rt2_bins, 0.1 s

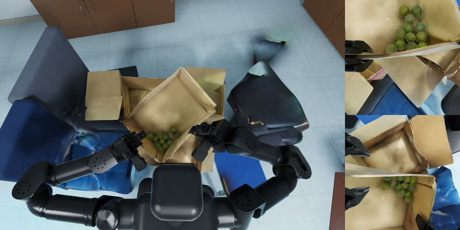R 331 -103 477, 25 38 -89, 49 74 45, 59. L 357 183 401, 53 -17 -83, -36 84 -40, 13. Camera 23 6 1370, 43 0 -90, -1 -100 0

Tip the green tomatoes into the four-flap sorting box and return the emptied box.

0 128 128 128 128 128 128 115 129 126 128 128 128 128 255
